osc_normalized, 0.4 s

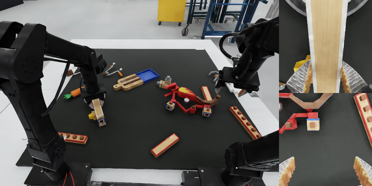R 242 -313 203, 24 -6 -97, -23 -97 0, 70. L 287 222 71, -2 0 -100, 43 -90 -1, 31. Camera -195 -3 566, 75 4 -66, 4 -100 -1

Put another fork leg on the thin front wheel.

[0.000, 0.000, 0.000, 0.000, 0.000, 0.000, -0.55, -0.025, 0.023, -0.058, 0.032, 0.016, -0.004, 1.00]
